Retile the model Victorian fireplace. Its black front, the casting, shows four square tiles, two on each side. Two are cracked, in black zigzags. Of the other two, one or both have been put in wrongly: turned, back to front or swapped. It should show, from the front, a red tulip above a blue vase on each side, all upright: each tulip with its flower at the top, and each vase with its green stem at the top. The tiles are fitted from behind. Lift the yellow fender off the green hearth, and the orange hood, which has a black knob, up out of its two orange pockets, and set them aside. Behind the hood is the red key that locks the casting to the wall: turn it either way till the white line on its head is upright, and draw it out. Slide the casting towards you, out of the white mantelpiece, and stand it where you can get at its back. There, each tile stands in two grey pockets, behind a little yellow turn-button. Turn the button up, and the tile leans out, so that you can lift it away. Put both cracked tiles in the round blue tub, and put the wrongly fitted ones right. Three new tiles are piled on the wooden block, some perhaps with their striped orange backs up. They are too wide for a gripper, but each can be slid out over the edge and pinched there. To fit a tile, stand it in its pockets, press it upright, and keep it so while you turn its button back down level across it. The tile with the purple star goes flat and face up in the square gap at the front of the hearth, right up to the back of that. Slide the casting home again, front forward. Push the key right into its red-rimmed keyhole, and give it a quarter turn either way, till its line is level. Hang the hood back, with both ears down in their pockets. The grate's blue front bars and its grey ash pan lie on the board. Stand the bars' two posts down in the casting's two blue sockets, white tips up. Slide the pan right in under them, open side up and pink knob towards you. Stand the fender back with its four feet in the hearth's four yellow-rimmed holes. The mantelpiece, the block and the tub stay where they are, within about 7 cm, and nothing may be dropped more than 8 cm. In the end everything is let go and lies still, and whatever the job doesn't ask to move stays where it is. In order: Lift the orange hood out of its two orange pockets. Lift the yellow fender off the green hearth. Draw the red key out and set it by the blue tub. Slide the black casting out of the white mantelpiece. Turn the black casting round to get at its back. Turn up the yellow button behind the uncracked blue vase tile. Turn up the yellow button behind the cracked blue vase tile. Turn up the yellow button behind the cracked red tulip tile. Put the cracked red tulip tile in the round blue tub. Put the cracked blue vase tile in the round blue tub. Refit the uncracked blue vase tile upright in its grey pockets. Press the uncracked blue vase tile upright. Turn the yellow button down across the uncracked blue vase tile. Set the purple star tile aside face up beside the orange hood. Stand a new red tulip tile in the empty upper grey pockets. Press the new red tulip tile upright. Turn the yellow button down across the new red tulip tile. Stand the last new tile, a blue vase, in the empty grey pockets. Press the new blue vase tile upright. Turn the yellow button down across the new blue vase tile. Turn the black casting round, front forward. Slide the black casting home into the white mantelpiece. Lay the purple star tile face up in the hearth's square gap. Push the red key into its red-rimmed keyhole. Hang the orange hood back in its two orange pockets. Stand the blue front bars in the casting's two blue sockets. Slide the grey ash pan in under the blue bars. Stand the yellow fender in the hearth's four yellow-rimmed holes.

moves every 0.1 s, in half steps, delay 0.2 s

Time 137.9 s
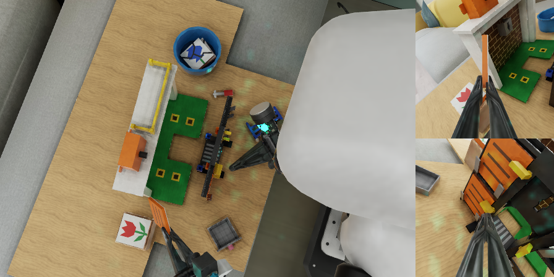C580 R514719276413525458451452573000e577689323 L485701250450515585584532544005e542683193

L510484509515498468495
L510484509515496468495
L510486509516496467495
L508486509516496467495
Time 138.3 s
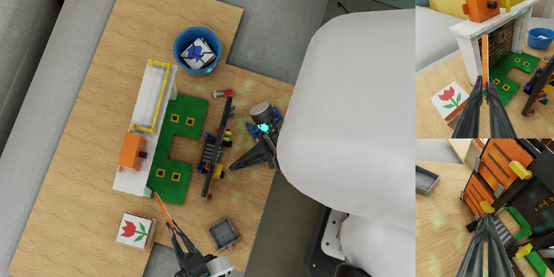C580 R514719276413525458451452573000e577689323 L487698252453518586588504548005e543683193

L508486509515496468495
L510486509515496468495
L510486509515498468495
L509486507515498468495
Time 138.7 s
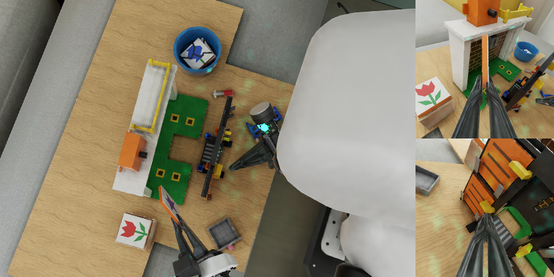C580 R514719276413525458451452573000e577689323 L489696255455520587584476549005e544684194

L509486507515496468495
L510486509515496468495
L510486509515496468495
L510486509515496468495
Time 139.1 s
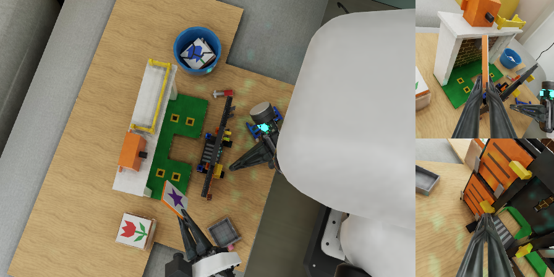C580 R514719276413525458451452573000e577689323 L492693256458522588574451547005e545684194

L512486508516496467495
L512488508516496467495
L512490508514496466495
L509492505510498476495
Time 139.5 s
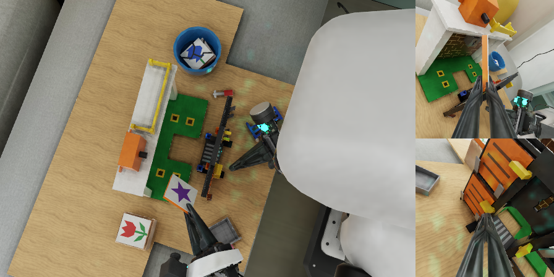C580 R514719276413525458451452573000e577689323 L494691258461522590557429542005e546684194

L505494502507500486495
L505496502506498489495
L505496502506498489495
L505494502505498487495
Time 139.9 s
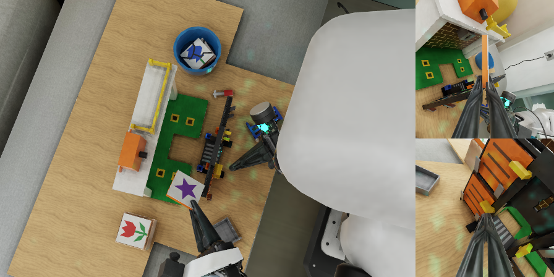C580 R514719276413525458451452573000e577689323 L496690259464522591544418537006e546685195

L503496501504500490495
L503496501505500491495
L503496501504498490495
L503496503506498489495
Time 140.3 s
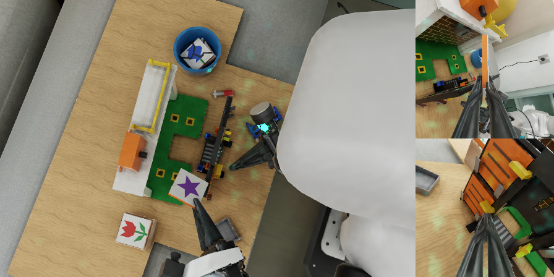C580 R514719276413525458451452573000e577689323 L497689260465521591536413534006e547685196

L505496502506498489495
L505496502505498487495
L503496503504500490495
hold
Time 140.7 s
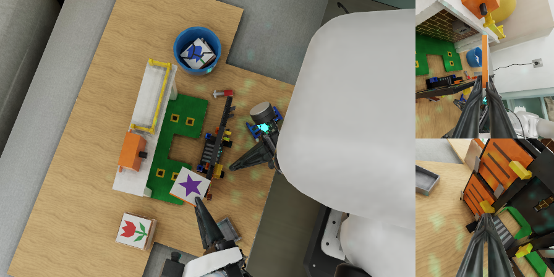C580 R514719276413525458451452573000e577689323 L497689261466521592528409531006e548686196

hold
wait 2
L488498497506496498495
L478500494512492493495
L473504492513492490495
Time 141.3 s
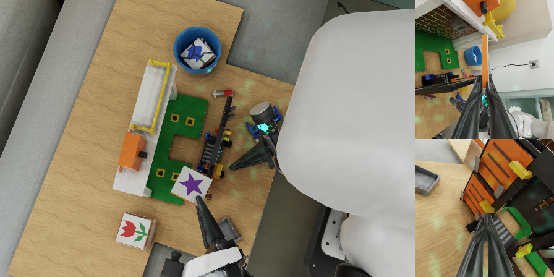C580 R514719276413525458451452573000e577689323 L497688261466520592524408529006e548686197

L475504493510494493495
L476502495510494493495
L474502494512492493495
L471504493512492493495
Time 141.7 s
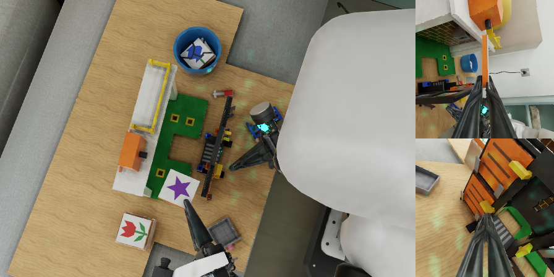C580 R514719276413525458451452573000e577689323 L492689259462515592517404522006e547688199

L476504495510494493495
L477502497510494493495
L476502495510492493495
L485500495507496495495
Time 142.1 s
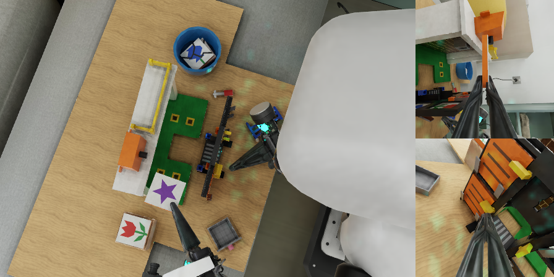C580 R514719276413525458451452573000e577689323 L487690258458509590511402515006e545689201

L487502499505496496495
L482502499507496495495
L482502499507496497495
L484502503506496498495
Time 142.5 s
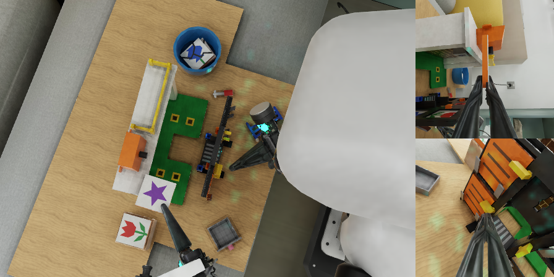C580 R514719276413525458451452573000e577689323 L483690258456506589506401510006e543690203

L486502504505496496495
L486502504505496496495
L489502505
L492502506504498498495
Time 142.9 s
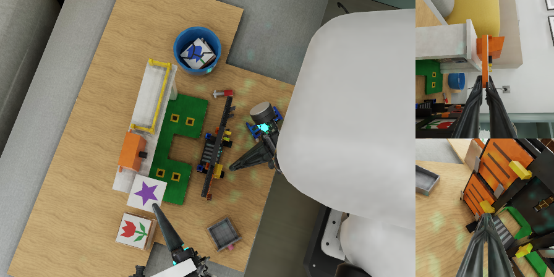C580 R514719276413525458451452573000e577689323 L480690258453503588504400506006e541690205

L492504506
L493502505504498498495
L493502503
L493502503
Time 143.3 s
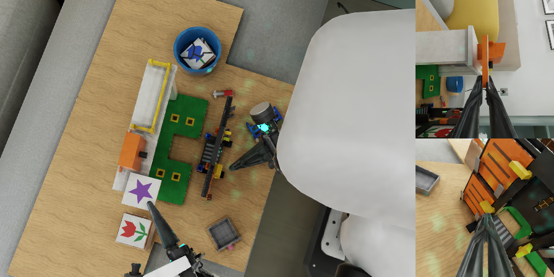C580 R514719276413525458451452573000e577689323 L478691259452502588502400504006e540691207

L495502504501500497495
L497502503
L499504503
L499506503
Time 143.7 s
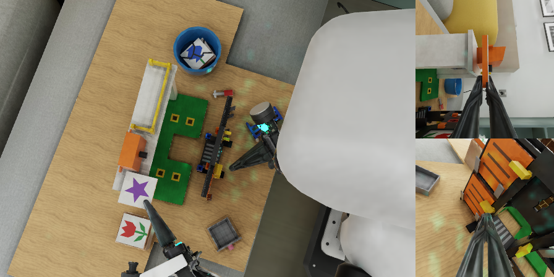C580 R514719276413525458451452573000e577689323 L477691260451501587502400503006e539691208

L498508501
L498508501
L499508503
L501508502502500499495
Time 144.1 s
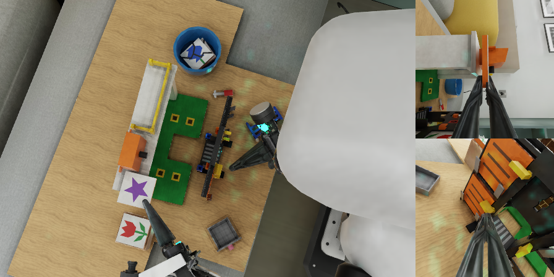C580 R514719276413525458451452573000e577689323 L476692260451502587501400502006e539691208

L501506502
L501506502
L501504502
hold
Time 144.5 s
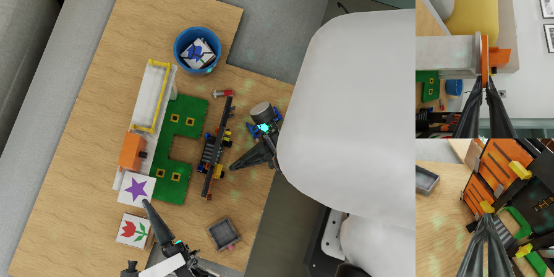C580 R514719276413525458451452573000e577689323 L476693260451501587500400502006e539691209

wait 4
L500502500500500500514
L500502500500500500512
L500500500500500500508
hold
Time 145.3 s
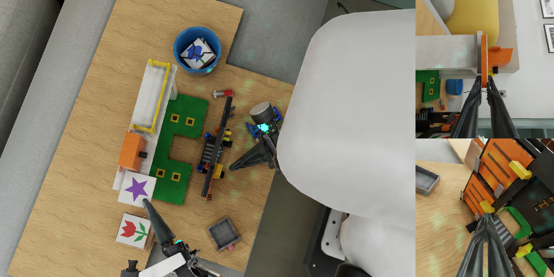C580 R514719276413525458451452573000e577689323 L476693260451501587500400502011e539691209

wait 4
L504500490
L511500480
L513504475489500509500
L513508479477500516500
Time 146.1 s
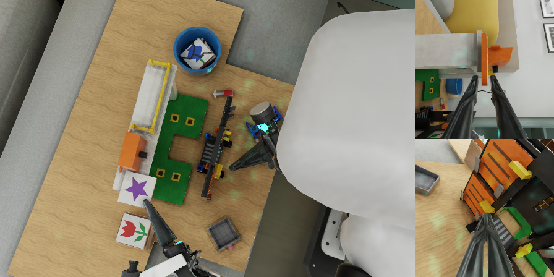C580 R514719276413525458451452573000e577689323 L477693259451501587500400501016e539691208

L511508485472500521500
L510508487471502523500
L507510491471504523500
L504510494472506525500
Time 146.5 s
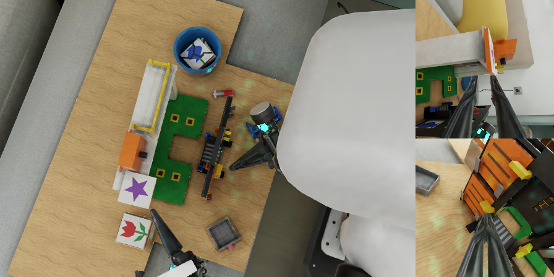C580 R514719276413525458451452573000e577689323 L479695255451509587513402518016e542690204

L500510496475510528500
L498510496477512527500
L495510498479514526500
L493508499481516527500
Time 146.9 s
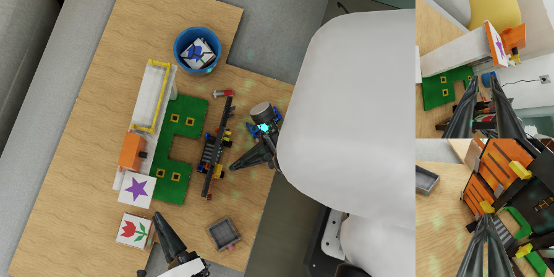C580 R514719276413525458451452573000e577689323 L480697254454517587533412535016e540688201

L492508497482516529500
L492508497482518529500
L490508498481518527500
L491508499481518527500
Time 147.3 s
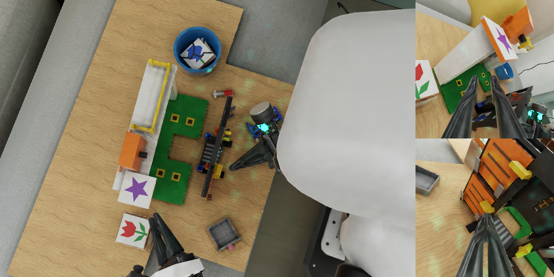C580 R514719276413525458451452573000e577689323 L479699254460521589555428541016e536686199

L491508499482518529500
L488508498484518529500
L488508498484520529500
L488508498484520529500
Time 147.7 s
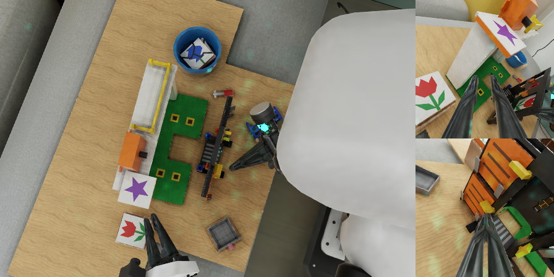C580 R514719276413525458451452573000e577689323 L478700254467525591573445541016e532685199

L489508500483518527500
L489508500483520527500e469480494
L488506498484520529500e462470488
L488508497484520529500
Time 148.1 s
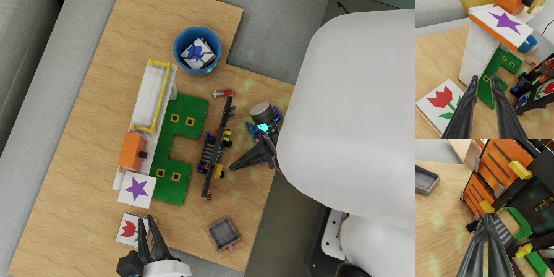C580 R514719276413525458451452573000e577689323 L475702254476531592589469533016e526683200

L488508498483522527500
L488508498483522527500
L487506499484520529500
L487506499484520529500
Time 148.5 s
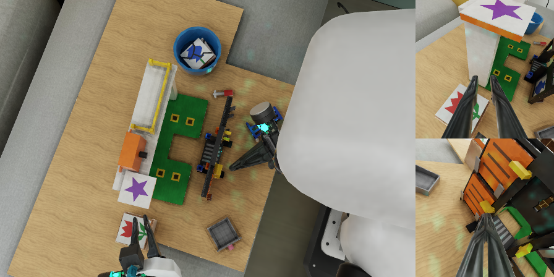C580 R514719276413525458451452573000e577689323 L473704255484537591598492521016e519676198

L488506497484522529500
L488508497484522529500
L487508499484520529500
L487506501485520526500
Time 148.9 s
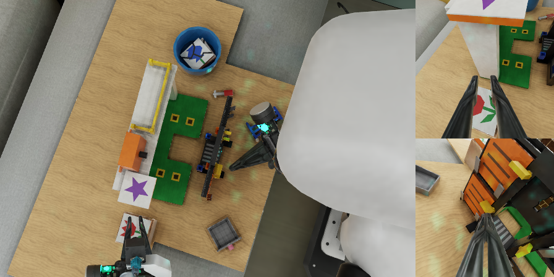C580 R514719276413525458451452573000e577689323 L471706254489546588599515504016e513671200

L487506501485520526500
L487506501486520528500e478476514
L487508501486522528500e478474514
L486508497482522529500
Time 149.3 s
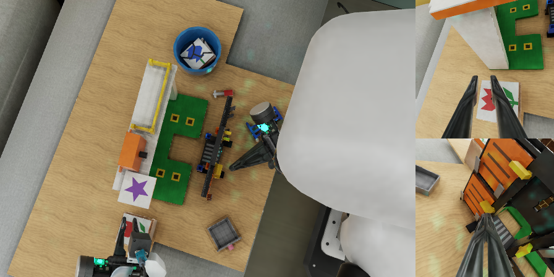C580 R514719276413525458451452573000e577689323 L469708254493553584594532488016e510670202

L487506501484520529500
L489506500485520526500
L487506501485522526500
L487506501487520525500
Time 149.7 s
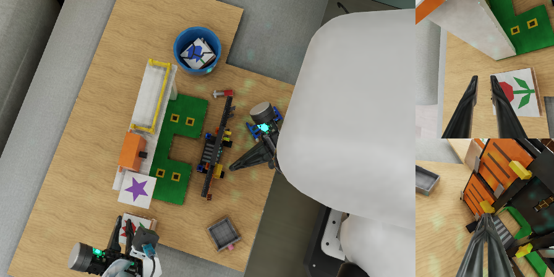C580 R514719276413525458451452573000e577689323 L466710254494563578580550467016e506666206

L492504501492512517500
L494504500493512514500
L493504499491514519500
L493504499490512517500
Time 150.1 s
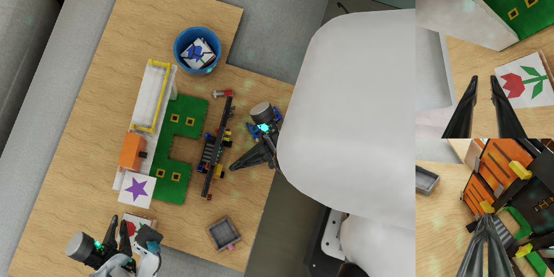C580 R514719276413525458451452573000e577689323 L465711254493568573568557454016e504665208

L494504500491512515500
L492504501492512517500
L494504500493512514500
L496504500494510511500
